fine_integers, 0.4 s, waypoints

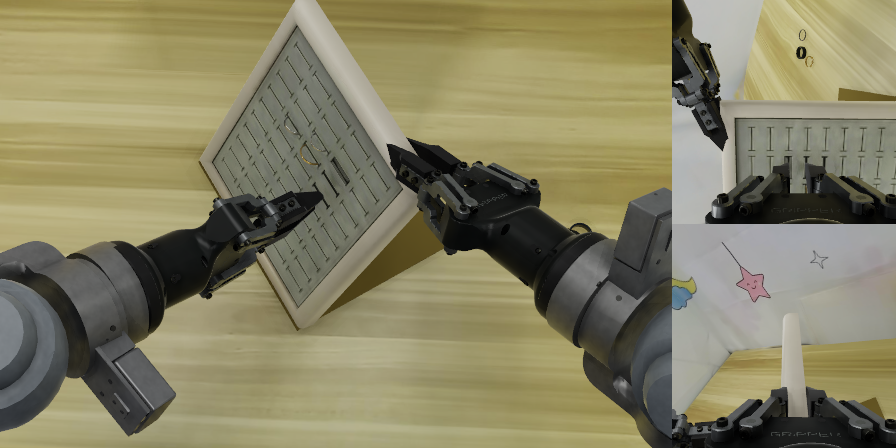R 415 12 202, 63 68 -37, 48 -72 -51, 16. L 373 80 167, 55 -64 -53, -32 42 -85, 15. Camera 97 40 1000, 30 2 -95, 6 -100 0
41517,1249,20229,-21137,-2580,-11087,1602,37334,7967,16732,-8244,23354,-12791,1484

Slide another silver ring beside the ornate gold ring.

41491,1273,20218,-21132,-2580,-11072,0,41812,9357,16505,-7991,23150,-13037,1576
